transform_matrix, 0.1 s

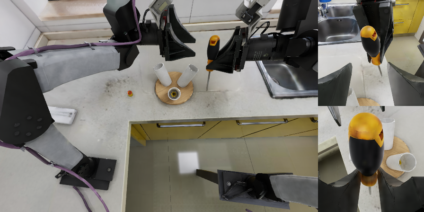R 354 -112 232, 20 93 -32, 94 -28 -20, 24. L 371 -42 282, -4 -100 7, -100 4 4, 55. Camera 47 9 555, 40 8 -91, 10 -99 -5
right matrix: 0.273 0.940 0.204 0.354 0.259 -0.276 0.926 -0.112 0.926 -0.200 -0.319 0.232; gripper: 0.024
left matrix: 0.039 -0.999 -0.037 0.371 0.064 0.040 -0.997 -0.042 0.997 0.036 0.066 0.282; gripper: 0.055

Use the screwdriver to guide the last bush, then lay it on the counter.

right matrix: 0.190 0.972 0.140 0.344 0.275 -0.190 0.942 -0.105 0.942 -0.141 -0.304 0.238; gripper: 0.000
left matrix: 0.161 -0.976 -0.148 0.351 0.072 0.161 -0.984 -0.051 0.984 0.147 0.097 0.284; gripper: 0.056
